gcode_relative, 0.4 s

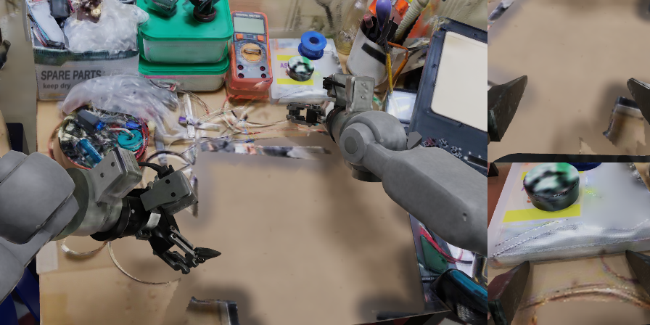R 758 -147 8, 78 5 -62, 5 -100 -1, 88. L 416 99 123, 24 -73 -64, -95 -31 0, 88. Camera -3 201 876, 57 -18 -80, -10 -98 15

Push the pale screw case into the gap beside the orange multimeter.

T1 G91 G1 X14.3 Y0.8 Z-0.2
